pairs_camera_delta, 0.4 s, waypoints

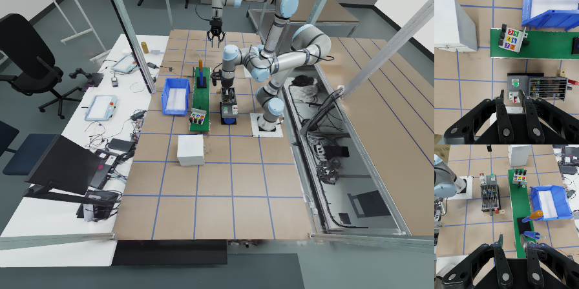R -13 -763 1160, -6 75 66, -100 -8 0, 45. L 55 -318 1018, -4 49 87, -5 -87 48, 38. Camera 1032, 5 -49 -87

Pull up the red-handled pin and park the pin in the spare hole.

R: position x=+4 y=+8 z=-5 rotation rx=+0.1 ry=-3.4 rz=-5.8 grip=-1 | L: position x=-41 y=-4 z=-47 rotation rx=+0.0 ry=+0.2 rz=-0.1 grip=+1
